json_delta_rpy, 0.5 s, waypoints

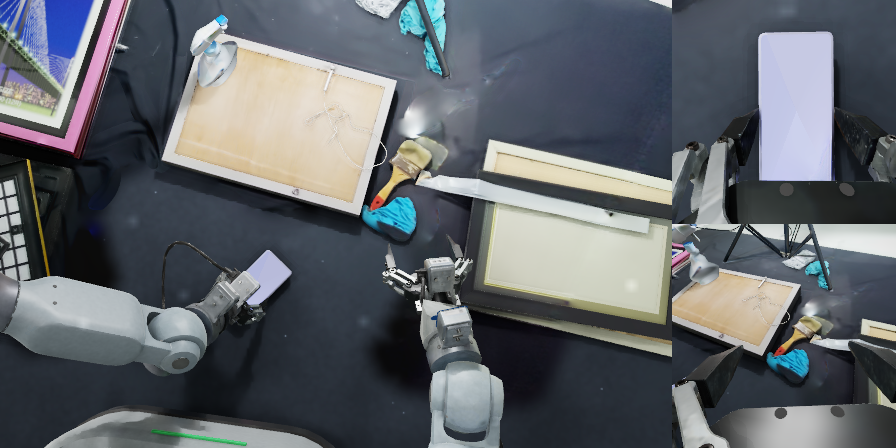R 414 -325 239, 78 23 -59, 27 -96 -2, 101. L 298 -27 25, 34 -24 -91, -60 -80 -1, 71. Camera 290 -197 1246, 13 2 -99, 13 -99 0

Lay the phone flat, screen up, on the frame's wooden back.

{"left": {"position": {"x": 0.9, "y": -3.2, "z": 37.4}, "rotation": {"roll": -0.4, "pitch": -0.1, "yaw": -0.1}, "grip": 0.30}}
